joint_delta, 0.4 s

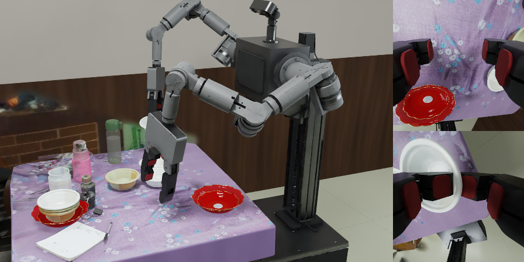R joints 43 52 102 87 -32 47 31, 413 -400 141, 10 17 -98, -50 -85 -19, 2. L joints -154 -84 131 -64 -53 98 -57, 583 240 119, 10 -28 -95, 25 -92 30, 106. Camera 945 1678 881, -32 -88 -34, -94 34 0

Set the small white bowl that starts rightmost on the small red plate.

R410642586425477469563498
